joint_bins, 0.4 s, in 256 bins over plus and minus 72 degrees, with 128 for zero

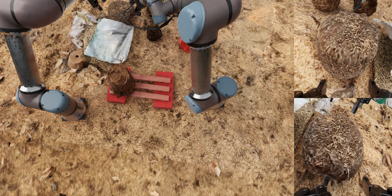R joints 111 -59 100 -166 -81 123, 633 -3 103, 47 35 -81, 88 -22 41, 61. L joints 72 -49 72 -108 -119 -93, 688 219 87, -21 -43 -88, -96 25 11, 78. Camera -243 -12 978, 27 -2 -96, -9 -100 -1

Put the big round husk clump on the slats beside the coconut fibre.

129 133 127 124 127 129 180 126 129 131 122 128 125 227
